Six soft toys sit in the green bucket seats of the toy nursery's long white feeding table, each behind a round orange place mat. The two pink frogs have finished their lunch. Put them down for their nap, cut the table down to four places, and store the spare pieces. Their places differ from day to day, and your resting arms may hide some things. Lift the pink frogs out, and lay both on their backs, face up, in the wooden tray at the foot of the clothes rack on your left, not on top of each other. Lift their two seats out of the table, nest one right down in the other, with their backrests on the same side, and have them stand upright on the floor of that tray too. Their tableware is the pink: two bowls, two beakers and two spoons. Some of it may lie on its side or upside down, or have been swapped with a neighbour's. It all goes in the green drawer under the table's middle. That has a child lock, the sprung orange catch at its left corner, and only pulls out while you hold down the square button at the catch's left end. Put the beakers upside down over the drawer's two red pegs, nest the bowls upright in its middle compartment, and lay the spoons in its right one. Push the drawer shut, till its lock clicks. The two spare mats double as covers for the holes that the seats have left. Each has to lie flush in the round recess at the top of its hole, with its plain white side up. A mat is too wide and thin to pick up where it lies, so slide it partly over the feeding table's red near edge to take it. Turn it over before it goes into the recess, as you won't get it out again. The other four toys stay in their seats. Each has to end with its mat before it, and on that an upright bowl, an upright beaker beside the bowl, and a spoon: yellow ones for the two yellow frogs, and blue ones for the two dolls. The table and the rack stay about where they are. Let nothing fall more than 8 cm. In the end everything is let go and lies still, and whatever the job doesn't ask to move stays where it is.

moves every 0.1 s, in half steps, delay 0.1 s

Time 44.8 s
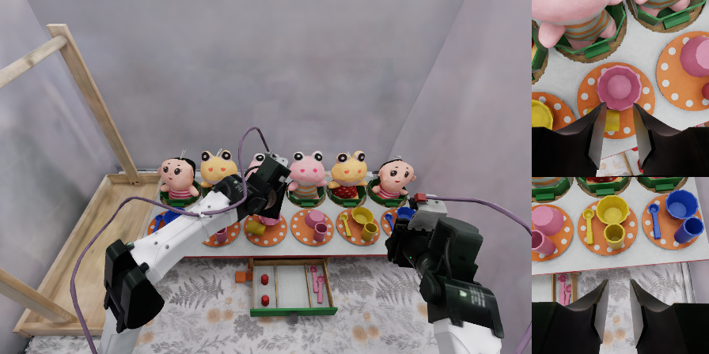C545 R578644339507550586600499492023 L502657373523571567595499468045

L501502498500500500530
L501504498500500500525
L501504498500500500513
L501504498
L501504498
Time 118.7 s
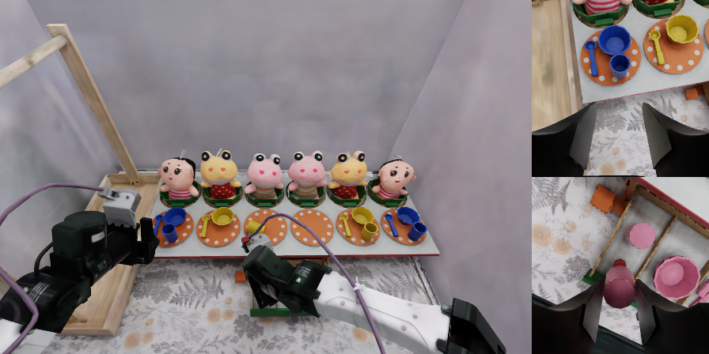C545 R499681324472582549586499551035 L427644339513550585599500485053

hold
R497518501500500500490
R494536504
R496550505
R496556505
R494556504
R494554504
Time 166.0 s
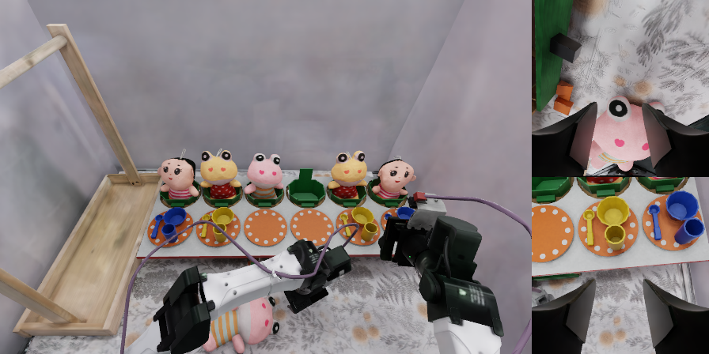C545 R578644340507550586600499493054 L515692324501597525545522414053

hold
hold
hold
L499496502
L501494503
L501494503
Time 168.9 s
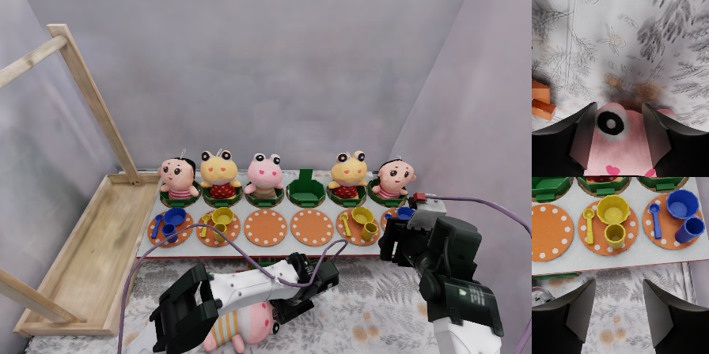C545 R578644340507551586600499492054 L506704320490597520544522413053

L504482511503496493500
L504482511503498493500
L505484509503498493500
L504488506
L502496501
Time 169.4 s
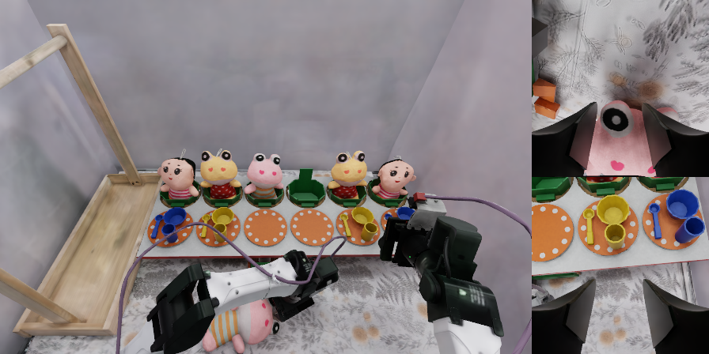C545 R578644340507551586600499492054 L506702322492597521545522413053

hold
L497506497
L499504497
L501504498
hold
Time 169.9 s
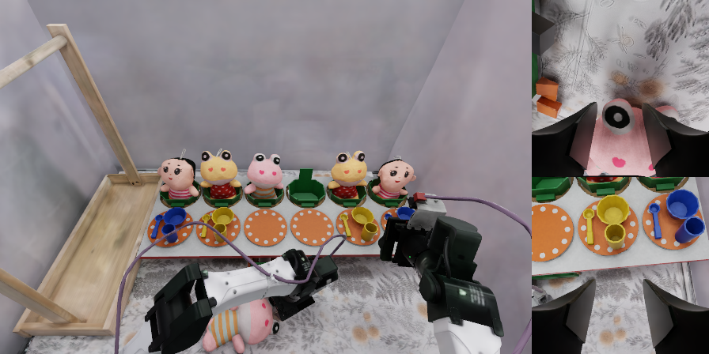C545 R578644340507551586600499492054 L506701322493597521545522414053

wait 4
L500504500499500502460
L500502500499500502460
L500502500499500502460
L502502501500500500474
L504502502500500500474
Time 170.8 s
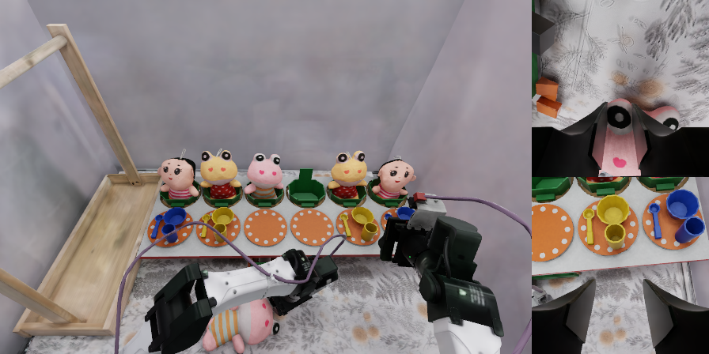C545 R578644340507551586600499492054 L506701322493597521545522414027

L504502502500500500474
L504502502
L502504501
L498506499
L498506499
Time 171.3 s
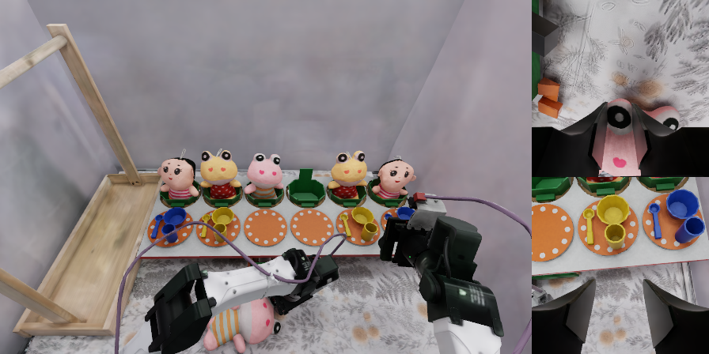C545 R578644340507551586600499492054 L507701322494597522546522414027

L498506499
L498504499
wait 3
L496476494502502490490
L493452490503504479490
L485420485506508467490
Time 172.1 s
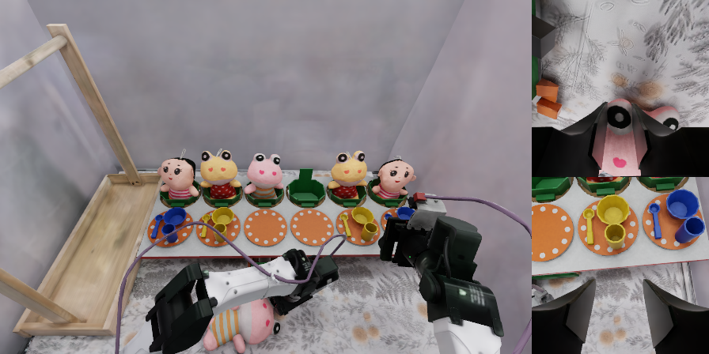C545 R578644340507551586600499492054 L506701322493597521546522414027

L486386483507512453490
L489362486510514441490
L491352490513516436490
L465358504515510446490
L439370515515504456490
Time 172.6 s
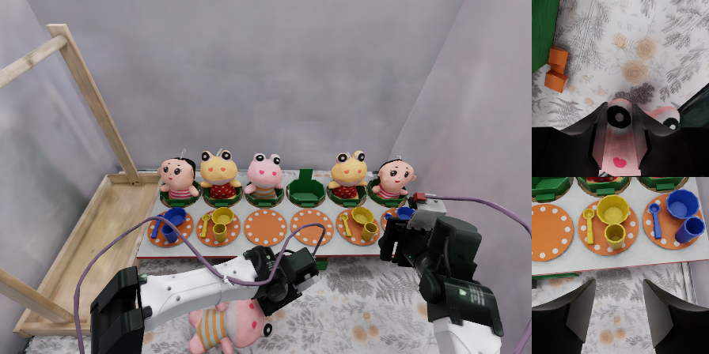C545 R578644340507551586600499492054 L500683317518595524547514413027

L402386534513494475490
L373394545514486489490
L356402550513480499490
L340410546512478507490
L347418540510480511490
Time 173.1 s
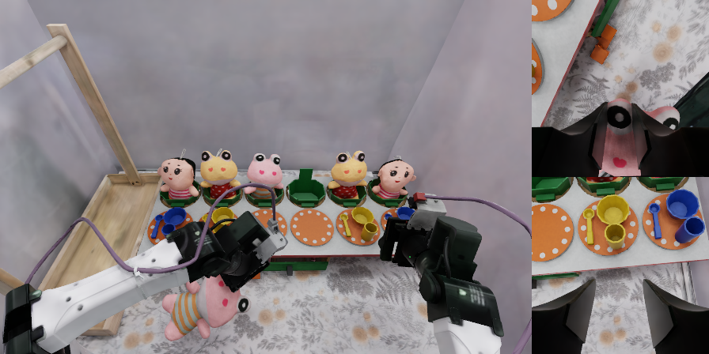C545 R578644340507551586600499492054 L482662325529589535558513419027

L357418538510482511490
L380422535513486510490
L396428529514488508490
L398434529514488508490
L394434532514488508490
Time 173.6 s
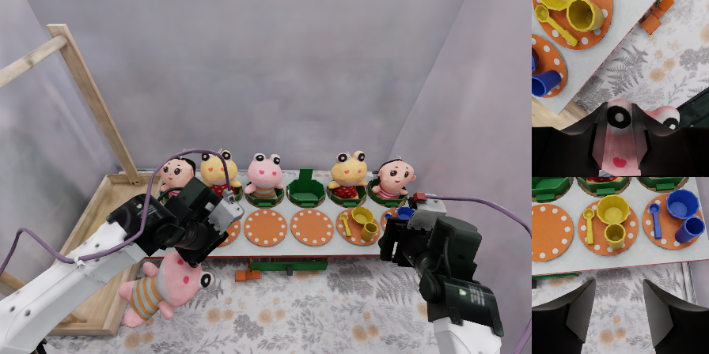C545 R578644340507551586600499492054 L459650333519589541569518429027

L373426551516482509490
L355422561518478510490
L349426569519478511490
L357440573517480512490
L381462568511486514490
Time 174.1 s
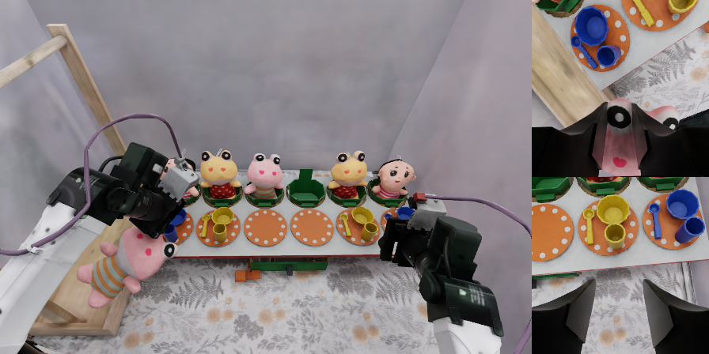C545 R578644340507551586600499492054 L433637345507586551581526447027

L399472565508488512490
L412478562509492510490
L415476563510490507490
L402484579514488508490
L389490598516484507490
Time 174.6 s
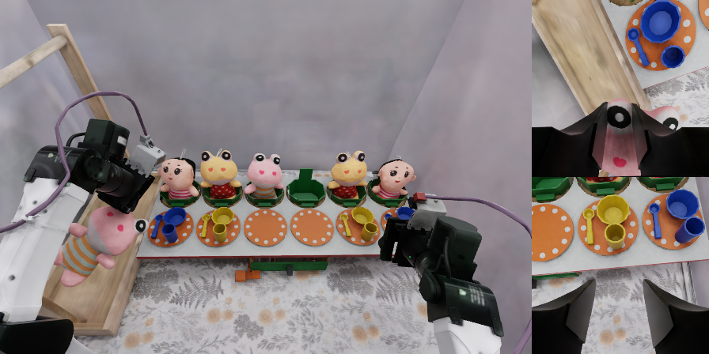C545 R578644340507551586600499492054 L413634357494584553586532460027

L387516619518484508490
L388534636520484509490
L408562641523490508490
L423576645523492508490
L434586641523494508490
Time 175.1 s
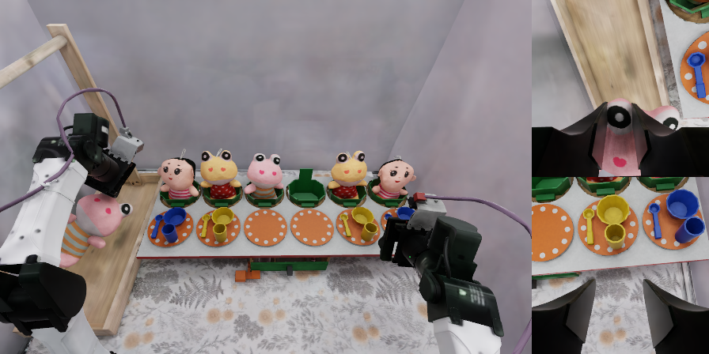C545 R578644340507551586600499492054 L392645376484584552590535473027

L440598637520496509490
L446610614512498507490
L452612590503498508490
L461600564495500507490
L468590547490502507490
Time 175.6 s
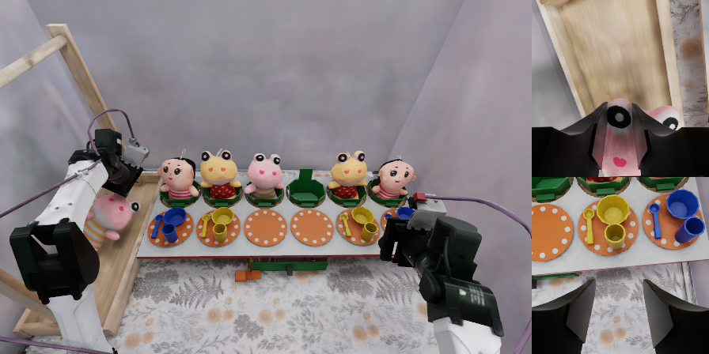C545 R578644340507551586600499492054 L383670395481585550591534476027

L471572542490502507490
L472556540492502508490
L472544538494502508490
L476544531490502507490
L482548525489502504490
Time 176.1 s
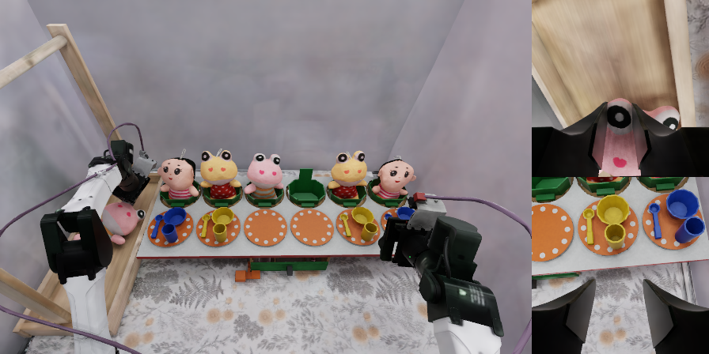C545 R578644340507551586600499492054 L380688402480589541590533472027

L485546520489502504490
L488526508494502504490
L490504502
L491490500
L491488500
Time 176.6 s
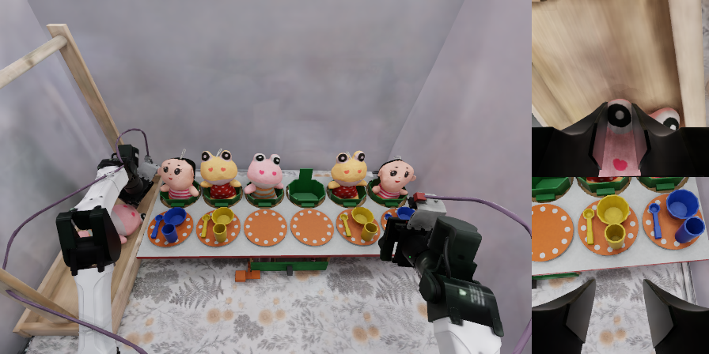C545 R578644340507551586600499492054 L379696404480591536590531470027

L491488500
L491488500
L491488500
L493488501
L493488501
L495488502
L495488502
L497490501
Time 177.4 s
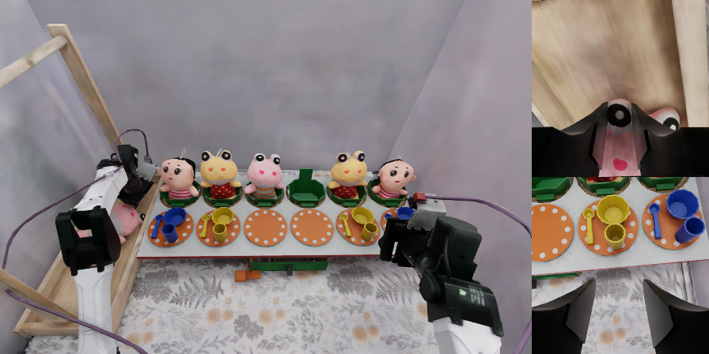C545 R578644340507551586600499492054 L379696404480591536590532469027

L499490502
L499490502
L499490502
L499490502
L501490503
L501490503
L501490503
L501490503
L501492503
L501492503
L501492503
L501494503
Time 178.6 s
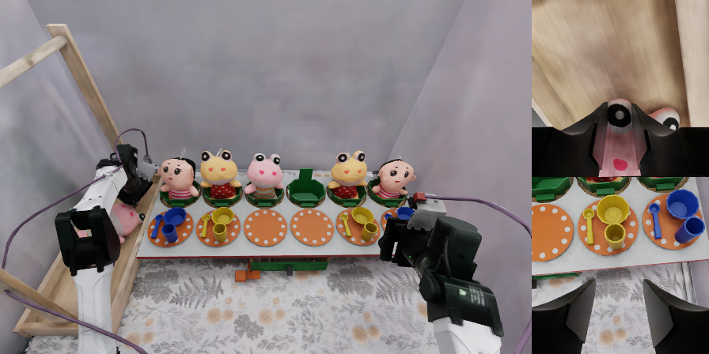C545 R578644340507551586600499492054 L378696404479591536590532469027

hold
hold
hold
hold
hold
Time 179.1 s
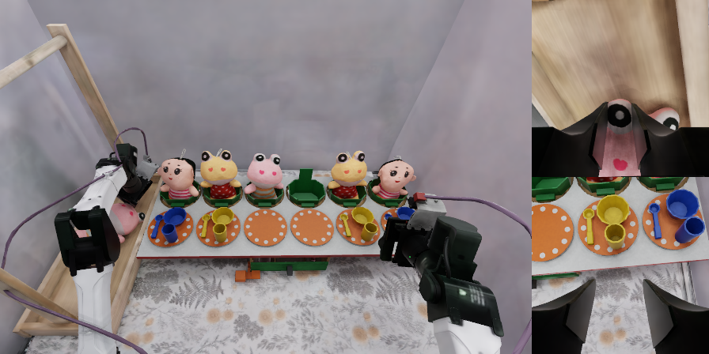C545 R578644340507551586600499492054 L378695405479591537589533470027

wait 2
L501502498498500499528
L501502498498500499528
L501504498498500499526
L502510496
L502512495
L502512495
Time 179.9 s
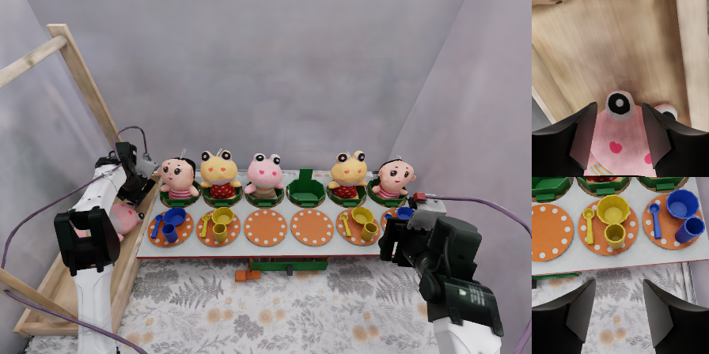C545 R578644340507551586600499492054 L378694405479590538589533470053

L502512496
L502512496
L502510496
L502480501502502496500
L505450504506504496500
L505412502516506494500
L505382504524510491500
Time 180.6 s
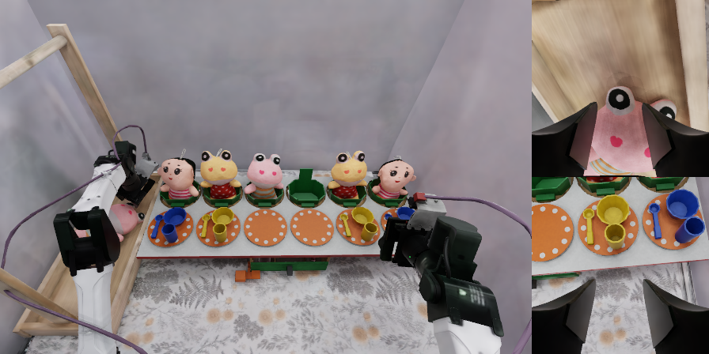C545 R578644340507551586600499492054 L378691405479590538589533470053

L515356476523510488500
L521334452520508489500
L535326430518504488500
L547332418514504489500
L574352421514502482500
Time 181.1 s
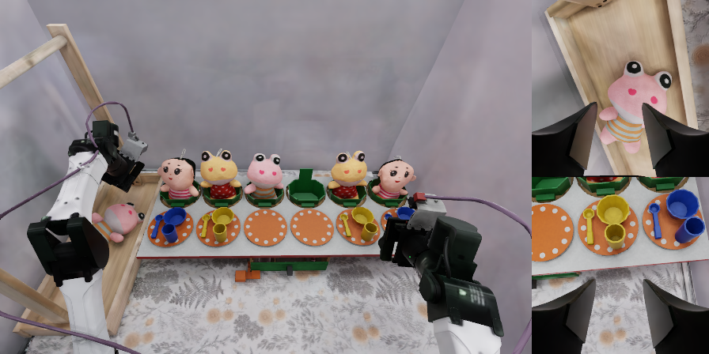C545 R578644340507551586600499492054 L380663399483585550589535472053

L599370430518498475500
L625394450524496469500
L643406467530496465500
L635428481530496465500
L620444500530492465500
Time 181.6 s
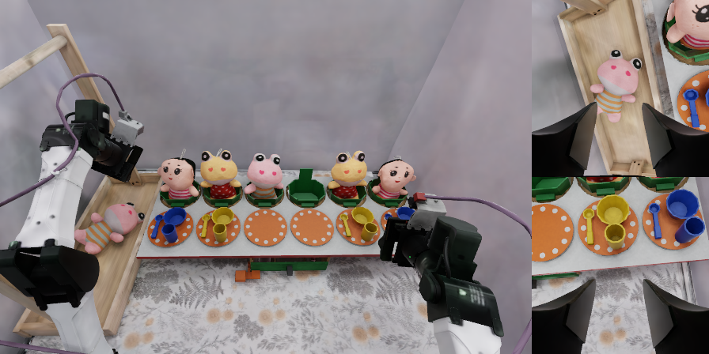C545 R578644340507551586600499492054 L397638386490579561593529477053

L611454516532490466500
L612460523535490465500
L634450524540490463500
L651430525551488459500
L663412528559484456500
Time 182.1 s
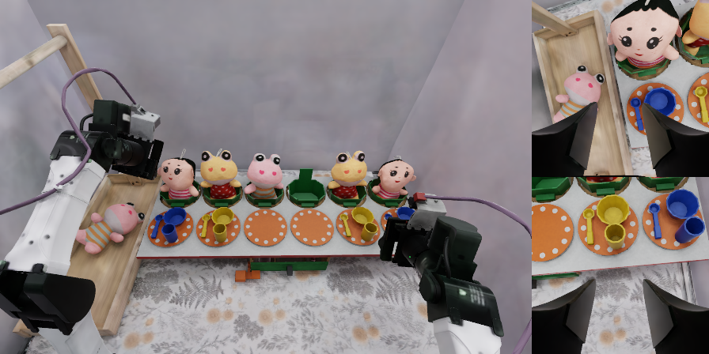C545 R578644340507551586600499492054 L419631384501570572597516483053

L666408529562482453500
L650414535559478454500
L634424539554478456500
L611436540548478460500
L598442536545478463500
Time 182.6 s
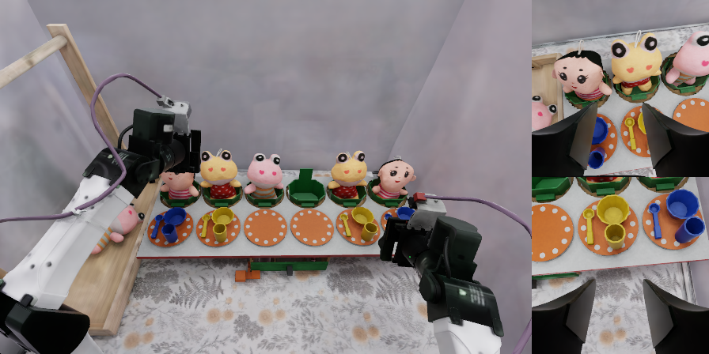C545 R578644340507551586600499492054 L450619384510546588599499489053

L603448539545480463500
L613454541545482463500
L628484556545482461500
L638518574545482461500
L626570592537484466500
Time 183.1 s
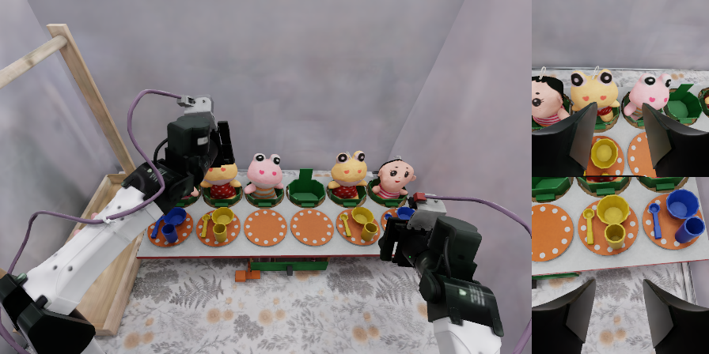C545 R578644340507551586600499492054 L471611388510521597598483494053

L609596600533486471500
L575592592526488474500
L554574581525490478500
L540550559522494479500
L532536547519496482500
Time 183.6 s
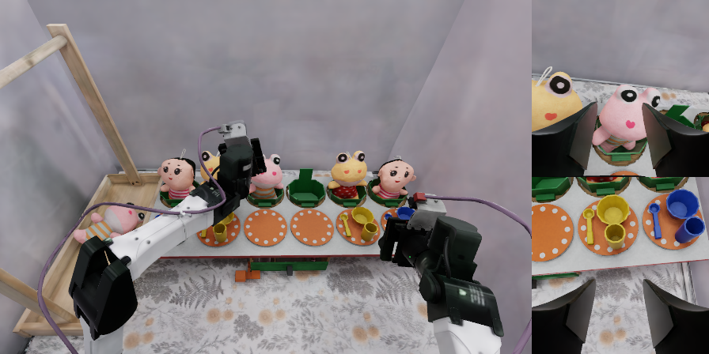C545 R578644340507551586600499492054 L487631403505510599597475497053

L521526531513498486500
L515520520509500489500
L511516514506500492500
L510514511505500493500
L511520509
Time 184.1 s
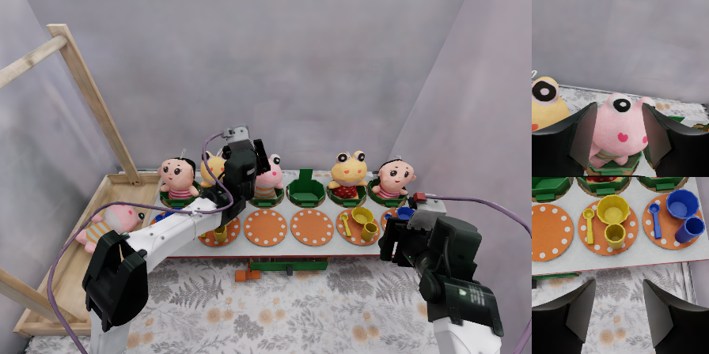C545 R578644340507551586600499492054 L489632406505503600596471497053

L511522509
L509524508
L506524507
L503516503
hold
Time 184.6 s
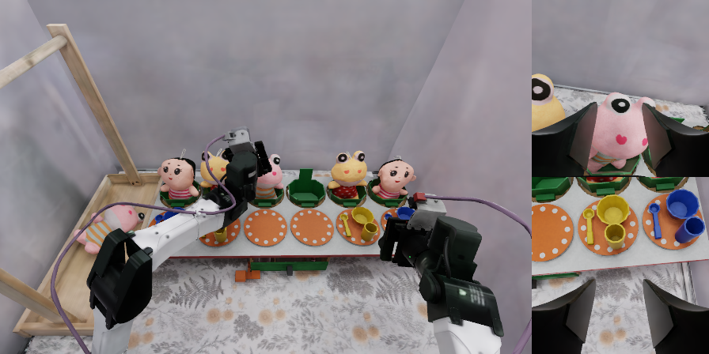C545 R578644340507551586600499492054 L491635408505503600595469496053

L498494499
L498494499
L498494499
L498496499
hold
L499496497
L501496498
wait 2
L505498509499502502500
L510500517500502504500
L514504528500504504500
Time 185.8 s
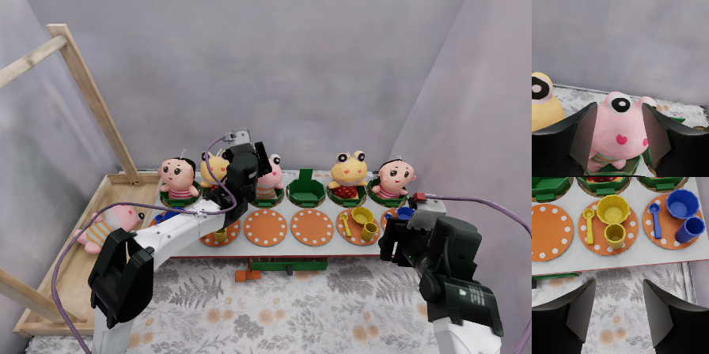C545 R578644340507551586600499492054 L491635408504502600595469496053

L517510536500504504500
L516522538497504507500
L512528538497504507500
L510528533497504507500
L509528528499504506500
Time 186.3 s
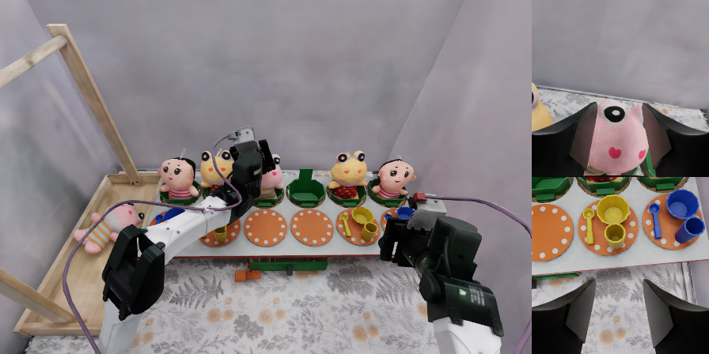C545 R578644340507551586600499492054 L493637413504502600595468497053

L512526523499504506500
L513524519500504504500
L511510516503504503500
L508498512504504502500
L506492511504504502500
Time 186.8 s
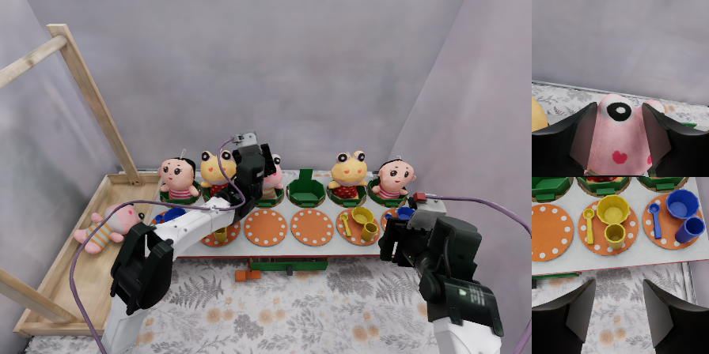C545 R578644340507551586600499492054 L494643415504504600595470498053

L507492510504504502500
L507492510504504502500
L507494510504504502500
L507494510
L504496506
L502498505
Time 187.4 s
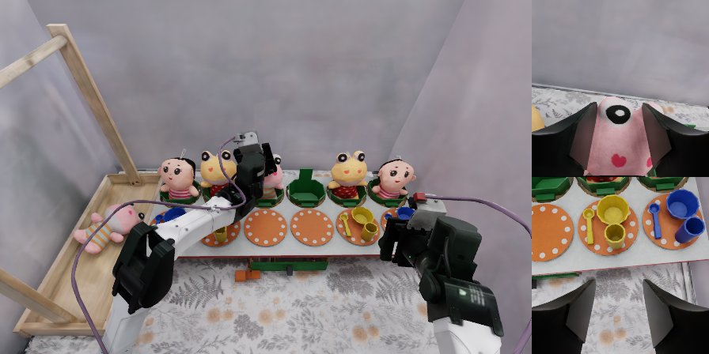C545 R578644340507551586600499492054 L495642416505503600596471496053

hold
L500498500501502498460
L500498500501500498460
L501500498500500500460
L501500498500500500471
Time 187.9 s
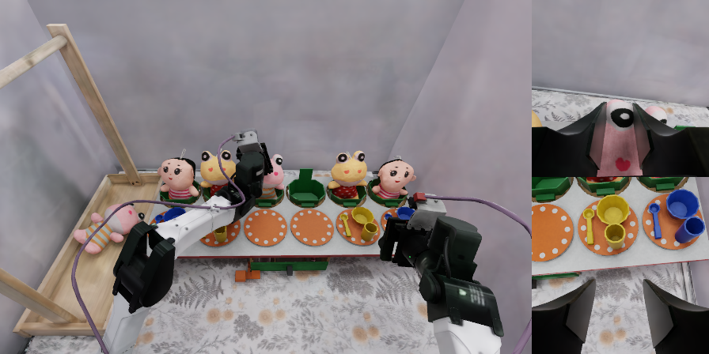C545 R578644340507551586600499492054 L495642417506502600596471495030

L501500498500500500471
L501502498498500499471
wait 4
L501474498
L500446496
L499416493
L498396490
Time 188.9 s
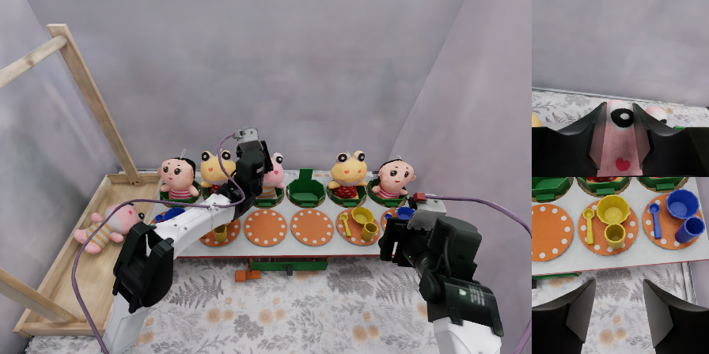C545 R578644340507551586600499492054 L495638417506502600596471495030

L493396482
L488402473497500503490
L478418460492500508490
L469422447491498511490
L454416432491498511490
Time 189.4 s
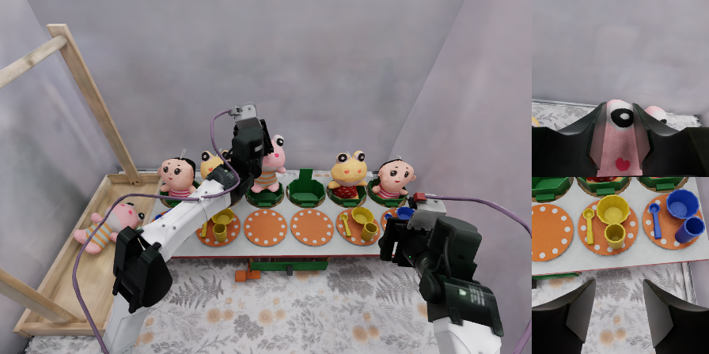C545 R578644340507551586600499492054 L494622416506502600596471495030

L444396414495498511490
L433376403498498510490
L430376400500498511490
L431400404496498514490
L435428410493498516490
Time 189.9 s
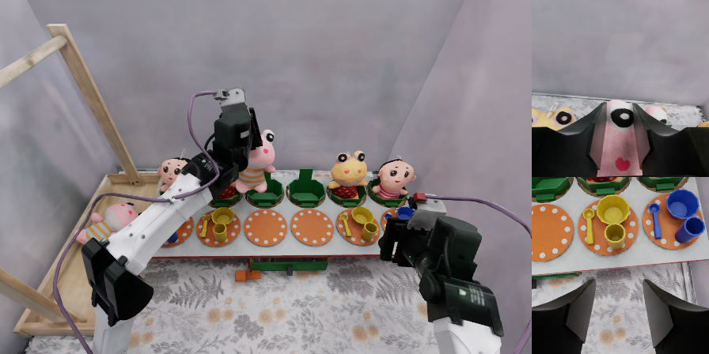C545 R578644340507551586600499492054 L485607404506507600597476496030

L429456419486498522490
L421468422484498526490
L410476426482498527490
L403476427482498527490
L390488437481498529490
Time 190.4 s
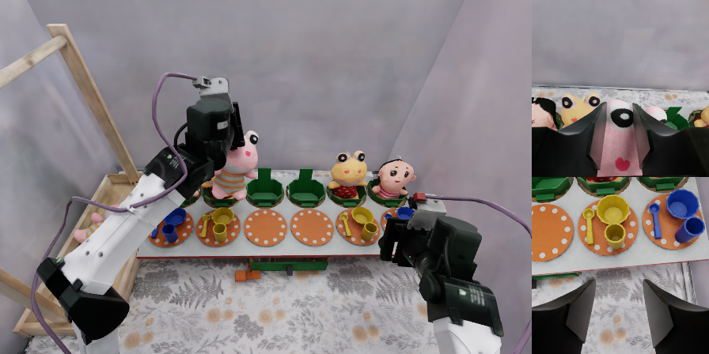C545 R578644340507551586600499492054 L475599391505515599599486497030

L385500443477498532490
L391512450477500532490
L400524454476502531490
L408536462476504531490
L410544465474506530490
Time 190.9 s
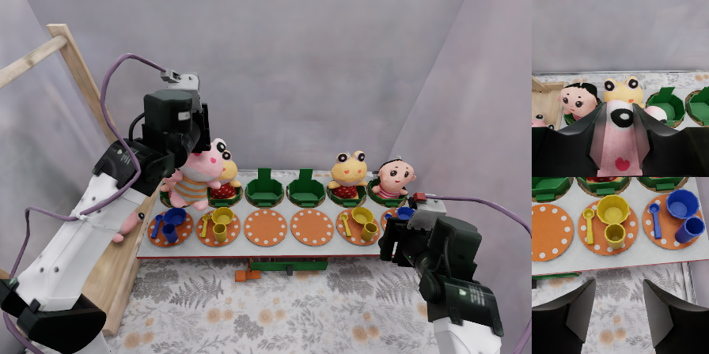C545 R578644340507551586600499492054 L456599384500527596600501499030

L403554466473506532490
L397556466470506533490
L382568461467508536490
L370576458463510539490
L365590454460512537490
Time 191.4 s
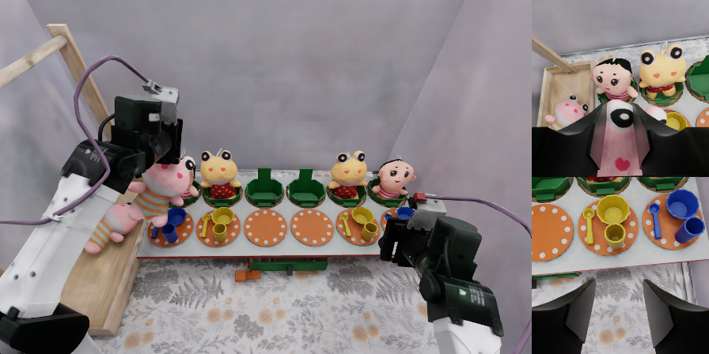C545 R578644340507551586600499492054 L436610381495543590598517497030

L370596452458514536490
L392592453461518529490
L410588456465518524490
L427578457470518518490
L436572461474518515490
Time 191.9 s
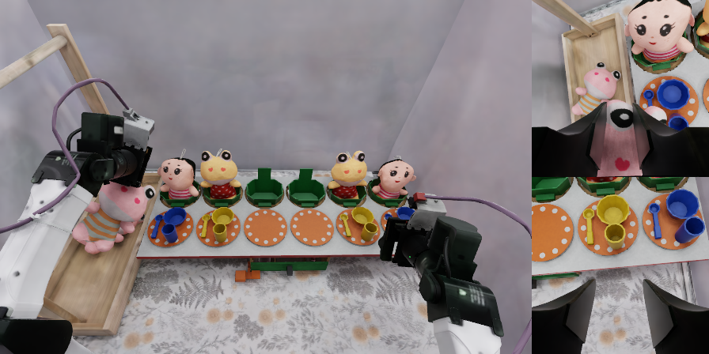C545 R578644340507551586600499492054 L412629375489564576594531487030

L433578458473518512490
L426588454470518513490
L417612446465520511490
L411626444464522508490
L416634442463524504490
